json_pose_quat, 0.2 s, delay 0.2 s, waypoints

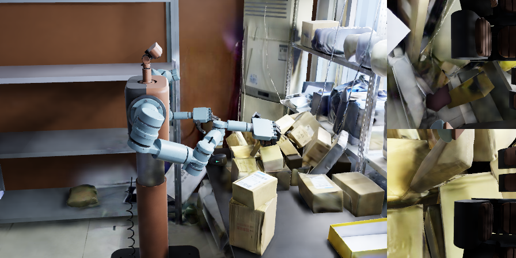R 577 7 258, -3 64 -77, -87 36 33, 52, tips -73 -70 111, -83 -131 118, -61 -144 115, -14 -82 62, 5 -91 51. L 363 567 94, 16 34 -93, 95 20 24, 74, tips -75 68 112, -88 152 116, -65 166 113, -12 82 61, 8 91 51. Base. Head 0 50. Camera 68 -1801 966, 8 94 -34, 100 -8 0
{"right": {"position": [0.577, 0.007, 0.258], "rotation": [0.162, -0.480, 0.808, 0.301], "gripper": 0.052, "thumb": [-0.073, -0.070, 0.111], "index": [-0.083, -0.131, 0.118], "middle": [-0.061, -0.144, 0.115], "ring": [-0.014, -0.082, 0.062], "little": [0.005, -0.091, 0.051]}, "left": {"position": [0.363, 0.567, 0.094], "rotation": [0.042, -0.605, -0.773, -0.188], "gripper": 0.074, "thumb": [-0.075, 0.068, 0.112], "index": [-0.088, 0.152, 0.116], "middle": [-0.065, 0.166, 0.113], "ring": [-0.012, 0.082, 0.061], "little": [0.008, 0.091, 0.051]}, "base": [0.000, 0.000, 0.000], "head": [-0.001, 0.873]}

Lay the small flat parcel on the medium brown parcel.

{"right": {"position": [0.573, 0.018, 0.245], "gripper": 0.055, "ring": [-0.014, -0.081, 0.062]}, "left": {"rotation": [0.042, -0.605, -0.772, -0.188], "gripper": 0.076, "thumb": [-0.075, 0.069, 0.112], "index": [-0.087, 0.150, 0.116], "middle": [-0.065, 0.164, 0.113]}, "head": [0.000, 0.868]}
